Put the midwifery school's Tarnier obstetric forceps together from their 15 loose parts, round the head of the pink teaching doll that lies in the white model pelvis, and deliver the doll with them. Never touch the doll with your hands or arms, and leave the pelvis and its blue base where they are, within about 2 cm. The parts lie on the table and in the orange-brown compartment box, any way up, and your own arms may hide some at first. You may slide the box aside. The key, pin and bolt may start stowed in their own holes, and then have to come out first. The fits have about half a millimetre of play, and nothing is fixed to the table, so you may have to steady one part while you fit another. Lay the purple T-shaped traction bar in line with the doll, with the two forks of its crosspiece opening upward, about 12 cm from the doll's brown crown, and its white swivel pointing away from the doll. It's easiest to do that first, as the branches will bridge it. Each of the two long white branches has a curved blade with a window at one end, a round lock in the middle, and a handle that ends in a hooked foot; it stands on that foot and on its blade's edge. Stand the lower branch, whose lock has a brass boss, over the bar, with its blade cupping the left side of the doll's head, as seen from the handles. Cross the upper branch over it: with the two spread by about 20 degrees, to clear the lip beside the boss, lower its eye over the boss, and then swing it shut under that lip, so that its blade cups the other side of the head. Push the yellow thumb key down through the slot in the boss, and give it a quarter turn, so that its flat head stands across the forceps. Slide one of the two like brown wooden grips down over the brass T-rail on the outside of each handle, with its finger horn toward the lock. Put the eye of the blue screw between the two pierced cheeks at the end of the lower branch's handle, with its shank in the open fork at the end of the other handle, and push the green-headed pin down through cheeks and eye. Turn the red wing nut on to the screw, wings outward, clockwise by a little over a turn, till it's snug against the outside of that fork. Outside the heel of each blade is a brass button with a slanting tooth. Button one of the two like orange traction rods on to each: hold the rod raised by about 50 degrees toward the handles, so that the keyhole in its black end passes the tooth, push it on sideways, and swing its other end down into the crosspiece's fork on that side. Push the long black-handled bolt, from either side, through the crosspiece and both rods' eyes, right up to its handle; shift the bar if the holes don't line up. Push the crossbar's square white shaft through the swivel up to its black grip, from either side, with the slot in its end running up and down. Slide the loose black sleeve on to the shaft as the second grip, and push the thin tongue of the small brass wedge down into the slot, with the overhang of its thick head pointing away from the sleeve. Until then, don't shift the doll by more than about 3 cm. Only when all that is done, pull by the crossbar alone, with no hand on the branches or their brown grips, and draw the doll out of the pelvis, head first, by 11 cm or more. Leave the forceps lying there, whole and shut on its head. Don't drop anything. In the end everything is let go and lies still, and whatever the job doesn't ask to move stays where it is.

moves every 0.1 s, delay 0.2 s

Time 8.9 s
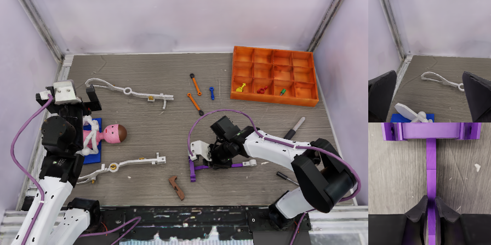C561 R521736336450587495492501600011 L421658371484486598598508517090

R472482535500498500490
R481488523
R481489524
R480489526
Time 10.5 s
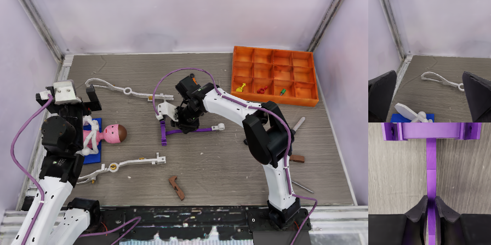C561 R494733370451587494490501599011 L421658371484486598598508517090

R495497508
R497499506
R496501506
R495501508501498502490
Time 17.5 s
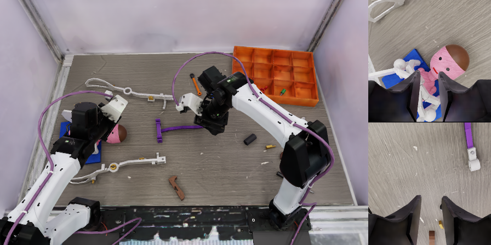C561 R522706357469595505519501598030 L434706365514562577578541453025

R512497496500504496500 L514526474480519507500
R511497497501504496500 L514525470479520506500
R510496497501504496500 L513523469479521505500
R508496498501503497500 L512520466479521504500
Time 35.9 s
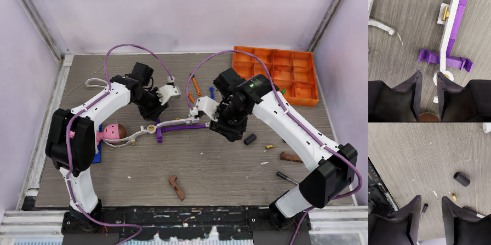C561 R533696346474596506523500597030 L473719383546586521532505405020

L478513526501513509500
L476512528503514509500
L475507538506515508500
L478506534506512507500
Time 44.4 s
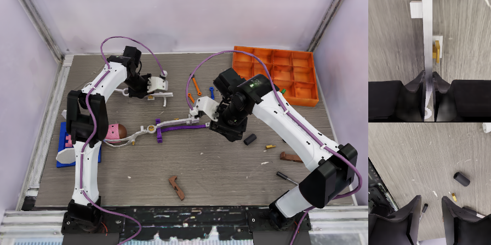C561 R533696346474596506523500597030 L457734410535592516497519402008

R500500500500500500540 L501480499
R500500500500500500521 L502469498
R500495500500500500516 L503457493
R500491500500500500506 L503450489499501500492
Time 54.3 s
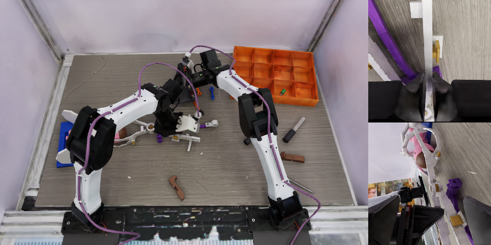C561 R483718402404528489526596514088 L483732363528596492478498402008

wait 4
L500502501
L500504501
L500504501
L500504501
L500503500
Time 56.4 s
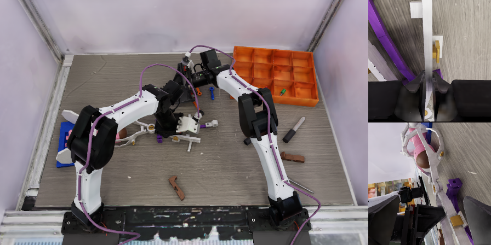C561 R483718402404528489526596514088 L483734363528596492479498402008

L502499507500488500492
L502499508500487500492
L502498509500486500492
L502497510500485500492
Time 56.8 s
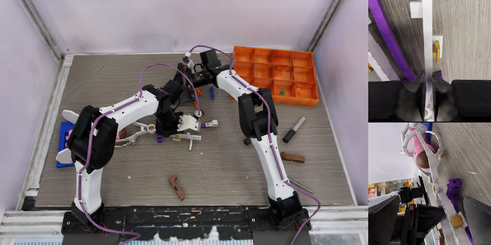C561 R483718402404528489526596514088 L484734365529596495487499401008

L502497510500485500492
L502497510500485500492
L502497511500485500492
L502497512500485500492
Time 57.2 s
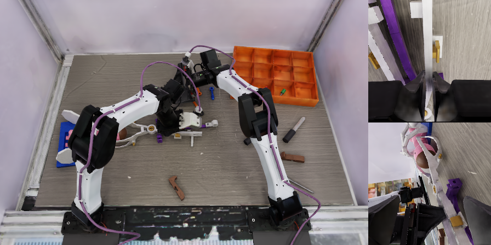C561 R483718402404528489526596514088 L485734366529596498496499400008

L501497513500485500492
L500497512500488500492
L499497510501491500492
L499497509501493500492
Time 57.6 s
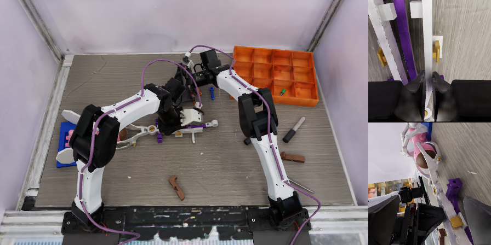C561 R483718402404528489526596514088 L486734367529596500508498400008

L499497508501494500492
L498497508501494500492
L498497508501494500492
L498497507501495500492
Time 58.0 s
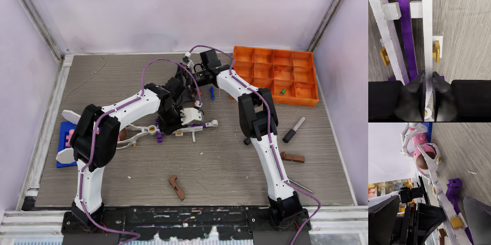C561 R483718402404528489526596514088 L486734368529596501509498400008

L498497506501497500492
L499497504
L499497503
L500498502
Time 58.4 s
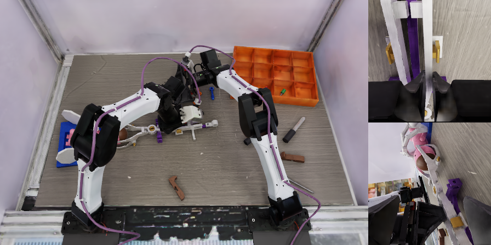C561 R483718402404528489526596514088 L486734369528596502514498401008

L500498501
L500498501
L500498501
L500498501
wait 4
R502501503500502498460 L500499501500501500514
R504501506499504496460 L500499501500501500512
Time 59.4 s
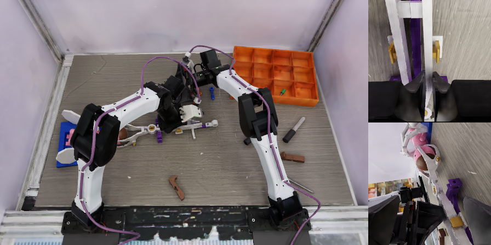C561 R483718402404528489526596514088 L486734369529596502515498401008

R511504514499510491464 L500499500500501500511
R517504521498515487490 L498503497
R526505527497519483494 L496502494
R533502530497522481500 L496500494
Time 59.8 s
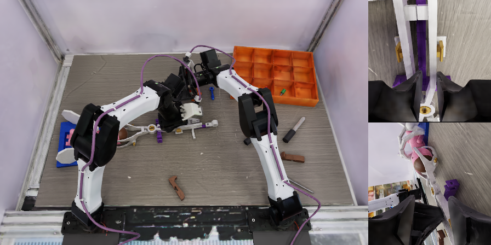C561 R484720404406533494532594512042 L486733371529596504514500401020

R538498531497523480500 L493492494
R539492530498523480500 L490485495498499500500
R539485527499522480500 L479477500499495500500
R538479524501521481500 L471469506500491499500
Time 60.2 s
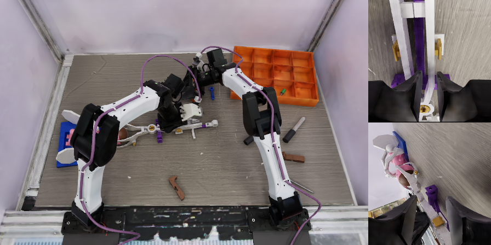C561 R492728411413548507548588500041 L485733370528596503514499401020

R532476519502517485500 L473467507502491498500
R531476516502515486500 L468469508502489498500
R531479515502515487500 L465473507502488499500
R534481514501515487500 L460477506500486499500
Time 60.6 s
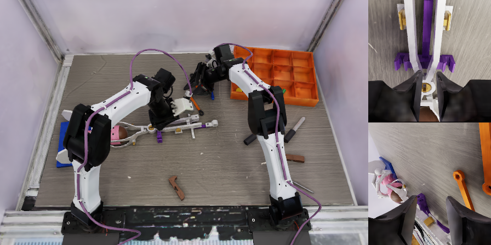C561 R502729417426564520563577488041 L476726372527596504522498402020

R527479511502512490500 L470483502500489500500
R529477510502512490500 L469484499499488500500
R531476510502513489500 L468484496499487500500
R535476511502514487500 L460483496499484500500
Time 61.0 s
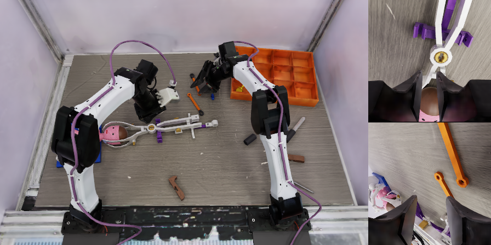C561 R509730420435572525569569480041 L466721376527596509532500405020

R529475509502512490500 L467486496499487500500
R532474509503513489500 L466488492498486500500
R534474508502513489500 L467490488497486500500
R538474507502514487500 L460489487497484500500
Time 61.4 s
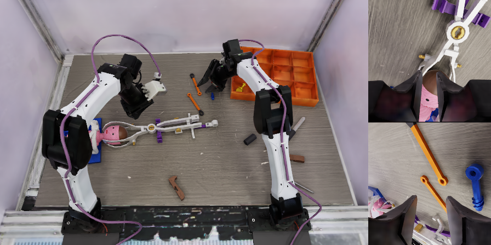C561 R518731422447579530574560471041 L455716378525596514545501411020

R531475506502512490500 L467490488498487500500
R534475505502512489500 L468489487498486500500
R536473504502513488500 L468490484498486500500
R540472504502514486500 L461490482497483500500
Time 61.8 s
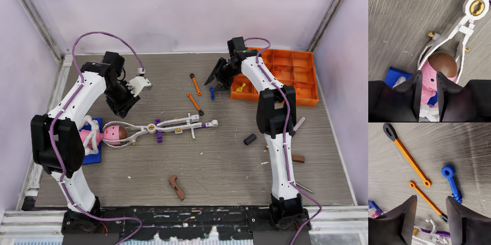C561 R525731423457584533577553464041 L445713377523596516555501417020

R533471504503512489500 L468493484497486500500
R536470503504512489500 L470492482497486500500
R539471501503513487500 L471492479497486500500
R543472499502514486500 L465491477497483499500
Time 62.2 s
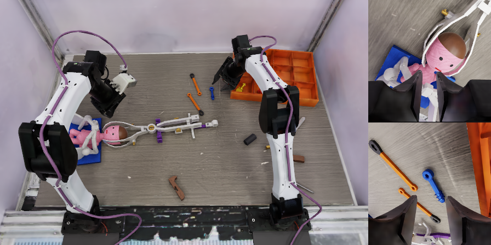C561 R534730424471589535579543456041 L433709375520596520567502426020

R549473496501516484500 L472493480498486499500
R549473495501515484500 L486497485498491499500
R546472495501514484500 L500502489497496499500
R541474495501512486500 L504505491497498499500
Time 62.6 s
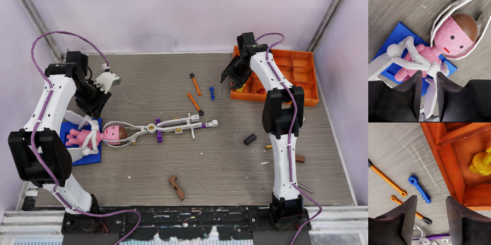C561 R544728423485592536578533447041 L423705372517596523576502436020

R532482496502510489500 L505505492497499499500
R524487496502508492500 L505505493497499499500
R519490496503507493500 L504503494
R517492497503506495500 L503501496
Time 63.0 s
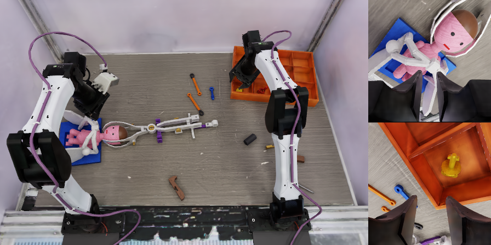C561 R552727422497594535577524441041 L423706370517596521577500436020

R516492499504505495500 L503500498
R515490501505505496500 L502499499
R515489501505505496500 L502498500
R515490500504505496500 L501498500
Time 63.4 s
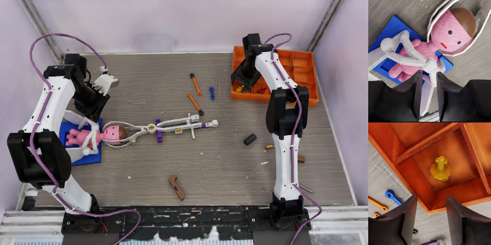C561 R554730421500594534577522439041 L423707370517597519578499437020

R513488500503505496500
R512488499503504496500
R512487499503504496500
R511487499503504497500
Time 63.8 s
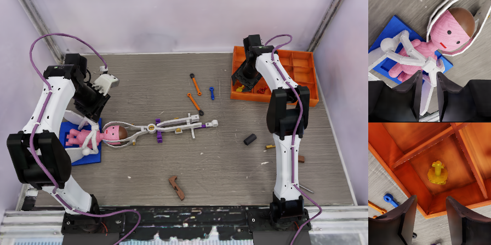C561 R555731422501594535576522439041 L424706369517597520578499437020

R510487499503504497500
R510487499503504497500
R509488499503503497500
R507489500503502498500
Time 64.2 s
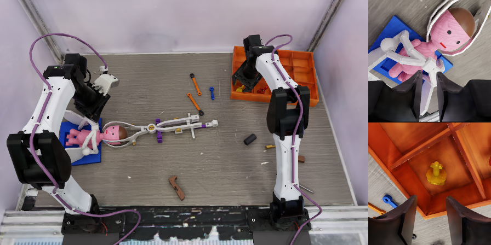C561 R556731421503594535576521438041 L424706369517597520578499437020

R503493501
R500498502
R499502501
R498504500
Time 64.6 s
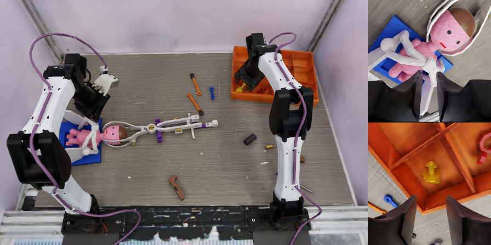C561 R558727421506592538575521437041 L424706369517597520578499437020

R499504500
R499503500
R498503499
R499503499
R499503499
R499503499
R499503499
R499503499
R499503499
R499503499
R499503499
R499503500
R499502500
R499502500
R500509504499501500500
R502515507
R502517509499501499500
R503516510
R503510512
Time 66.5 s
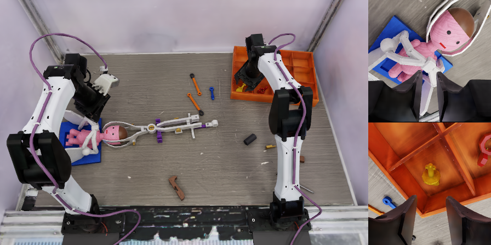C561 R558731421506593536575519436041 L424706369517596520578499437020

R503507510
R503507510
R504505509
R504505508
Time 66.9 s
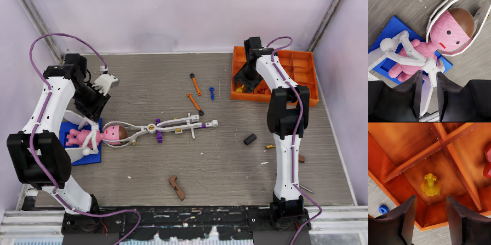C561 R558734423506593536575520436041 L424706369517596520578499437020

R504505508
R504506507
R504505507
R504503505
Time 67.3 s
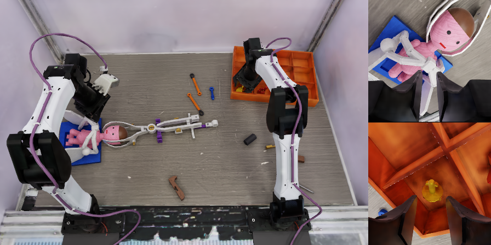C561 R558736424506593537575520436041 L424706369517596520578499437020

R504501504
R504500503
R504500503
R504500503
R504500503
R503499502
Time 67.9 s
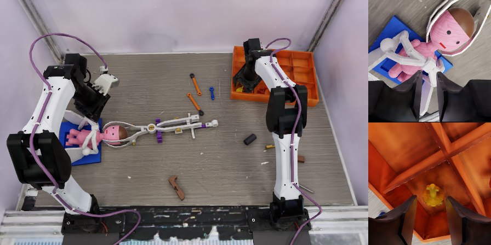C561 R558737425506593537574520436041 L424706369517596520578499437020

R502499501
hold
hold
hold
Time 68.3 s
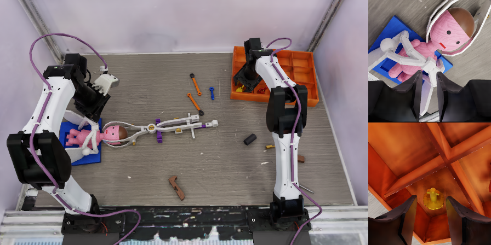C561 R559737426506593537574521436041 L424706369517596520578499437020

hold
R500500499500501499460
R500500500500500499460
R500500500500500500472
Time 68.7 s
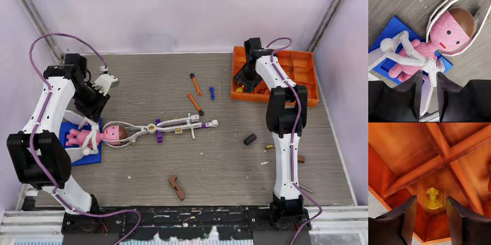C561 R559737426507593537574520436028 L424706369517596520578499437020

R499500500500500500473
R499500500500500500473
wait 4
L503500501501502502510
L507499501501504503510
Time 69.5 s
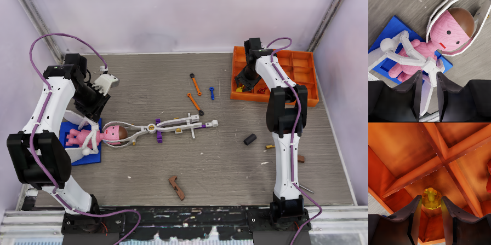C561 R559737426507593537574520436028 L424706369517596520578499437020

L515497502502510506507
L520495502504515510500
R500497500 L523493503505519513500
R500495500 L524491503507521515500
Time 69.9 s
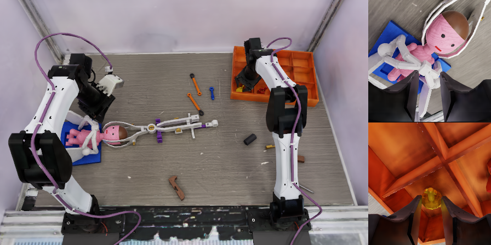C561 R559737426508593537574520436028 L428706369517597519573500432029

R500487500 L523488503509521516500
R500481500 L522485504510521516500
R500468500 L521482504511520515500
R500460499 L519480505512519514500
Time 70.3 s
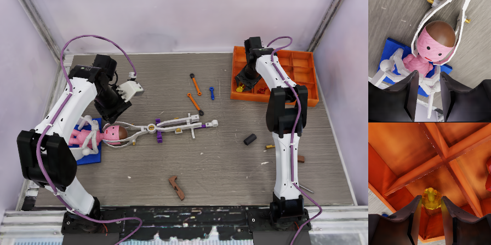C561 R559735426508593537574520436028 L438706368511598518555509417029

R500465497 L512480506512514511500
R496466492497500502490 L512479506512513510500
R493469486495500504490 L514477506513514510500
R491474485495500505490 L514478506513513509500
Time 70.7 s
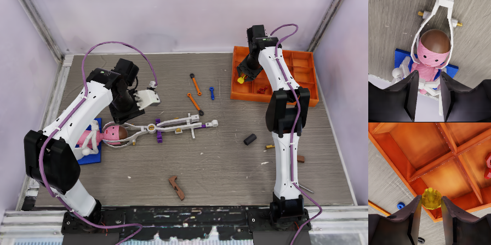C561 R559722429507591541574523437028 L447705367505598520534518408029

R480475481495499511490 L519476504513514509500
R469478477494498517490 L520475504514515509500
R467482479495498518490 L516476506514512507500
R460475479498497521490 L519473504515514507500
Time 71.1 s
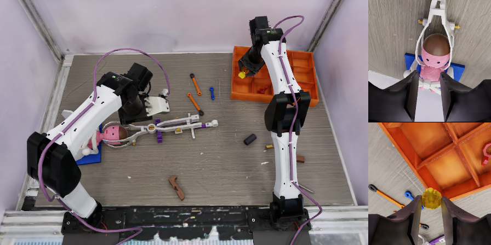C561 R558714427504592539573524436028 L453703365501597525517524404029

R455468478500497524490 L521471504516515507500
R459466480501497521490 L517473505515512506500
R456458482504497523490 L520473503515513506500
R455456482504496524490 L520472503516513506500
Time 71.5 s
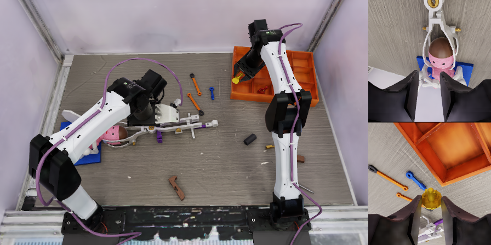C561 R549713419488594530568530433028 L462700362499595532495532405029

R458463480502496522490 L518471504516511505500
R457462477501494522490 L521469501516512504500
R455462474501493522490 L520468500516512504500
R456463471500493522490 L519468500516512504500
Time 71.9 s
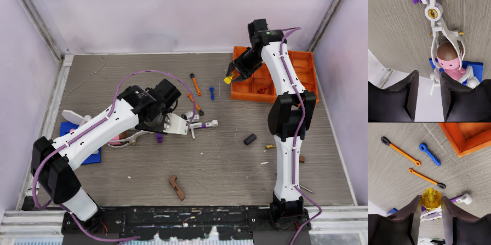C561 R541707415473591530563541434028 L468698360498593538478537410029

R456461467499492522490 L521468498517513504500
R457459465499491522490 L521467497517512503500
R458460463499490522490 L521467497517512503500
R459462460498489521490 L521466496517512502500
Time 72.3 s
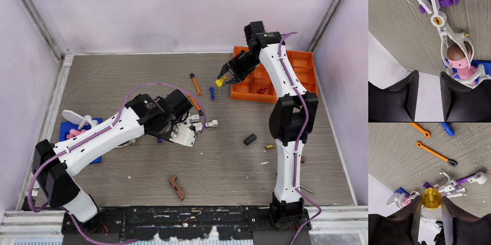C561 R531702407458587524560547435028 L475694356500589545461541418029

R460462458497488521490 L520466495517512502500
R461462457497488521490 L520465494517512501500
R464462454496487521490 L520463492518512501500
R466462451495487520490 L521463491518512501500
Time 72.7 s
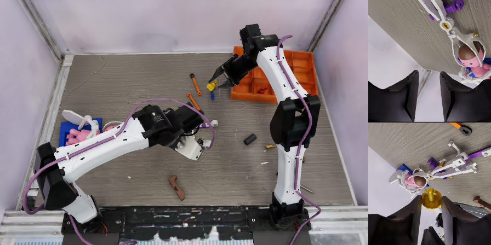C561 R522696397444581516558552438028 L483690351503586552446545429029

R467461450496487520490 L521463491518511500500
R469462447495486520490 L520462489518511499500
R471462444494486520490 L519461488518511499500
R473461446494486520490 L518461487518511499500
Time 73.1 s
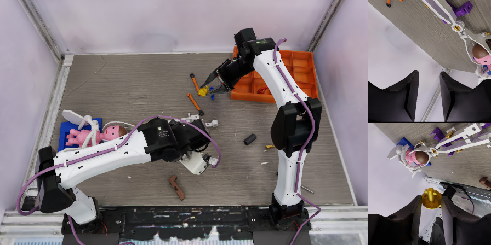C561 R514691387434575507557556440028 L489687346508581558435548441029

R476462445493486520490 L517460485518511498500
R478461443492486520490 L517460483518511498500
R480462443492486520490 L516459483518511497500
R482462442491486521490 L510464492515506496500
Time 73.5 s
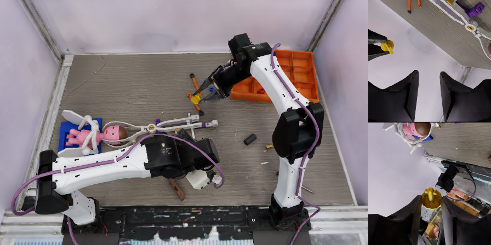C561 R507685374424565494556559442028 L496681337516575564423550460029

R485464445492486521490 L503469501512501494500
R488466449492487520490 L498473508509498493500
R491470458493490517490 L497476509508497493500
R493479465494492515490 L497477509507497493500
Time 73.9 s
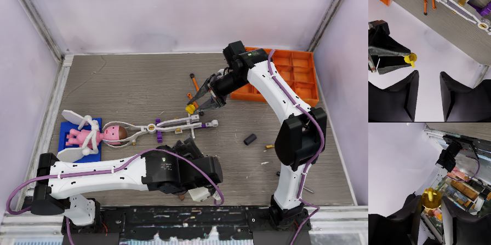C561 R503680363419556483554561443028 L500678333520572567419551470029

R496487470495493513490 L498479508507496494500
R496492474497494512490 L498482508506496495500
R496492479499494512490 L499487506505497496500
R496491481500495512490 L498493504503498497500
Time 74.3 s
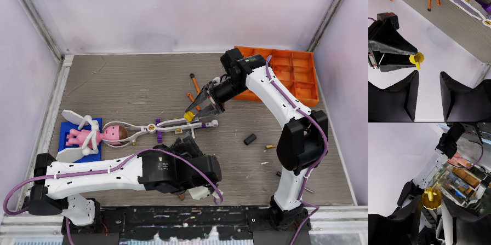C561 R501679355417549475553560441028 L500674334522568570421555472029

R496489482500495512490 L498497502
R497489481500495512490
R497488481500495512490 L499504501
R497487482500496511490 L500505500
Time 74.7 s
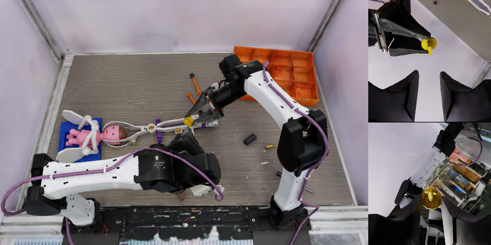C561 R501682353416547473553561441028 L499671335524564573424559473029

R497485484501496511490 L500505500
R498483486501496510490 L500505500
R498482487500497510490 L500505500
R498483487500497509490 L500505500
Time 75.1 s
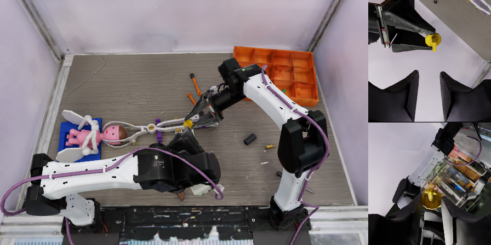C561 R500683352415545472552562442028 L499671335524564573424559473029

R498483487500497509490 L500505499
R499484489500497508490 L501504499
R499487493499498506490 L501503499
R499494496499499504490 L501503499
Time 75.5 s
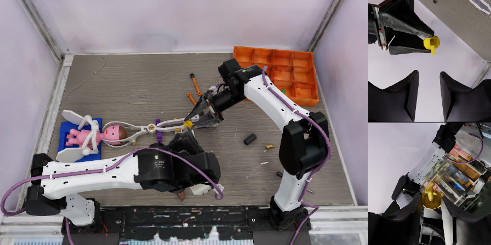C561 R500681349414542471551565443028 L499672335523565573423558472029

R500499498 L501502499
L501502499
L501502499
L501502499
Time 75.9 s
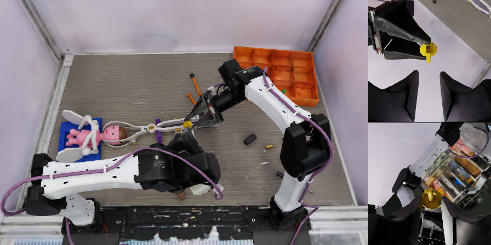C561 R500679348413538470549566443028 L499672335523565573423558472029

L501502499
L501502499
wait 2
L502504506499499499500
L504507512499499498500
L505509515
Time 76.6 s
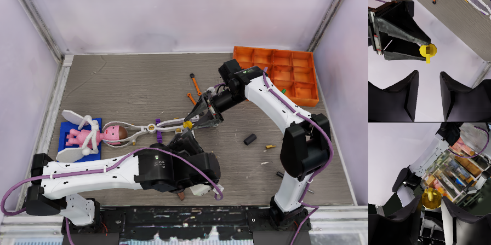C561 R500679348413538470549566443028 L499672335523565572423558472029

L506509515
L506505509
L507504508
L506503508
